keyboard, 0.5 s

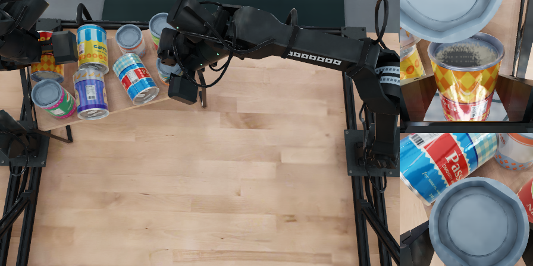R -60 652 313, -59 81 8, 14 0 99, 61. L -345 650 334, 2 97 26, -99 5 -11, 67. Camera 846, 0 97 24, 100 0 0

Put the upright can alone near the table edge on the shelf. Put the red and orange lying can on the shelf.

R> f13 s1 z19 L> a1 f14 s1 z13
